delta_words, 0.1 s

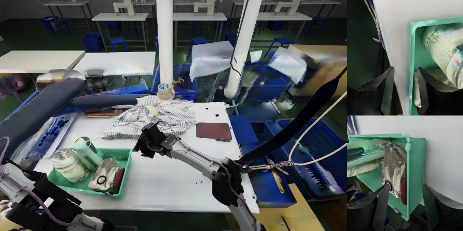R -186 682 413, -62 66 42, 70 71 -7, 53. L -579 683 241, -29 94 19, 15 -16 98, 36. Camera 858, -1 71 70, 100 1 0

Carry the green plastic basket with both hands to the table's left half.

R left 1 away 1 tipaway 0 close 1 L left 1 tipaway 0 open 3
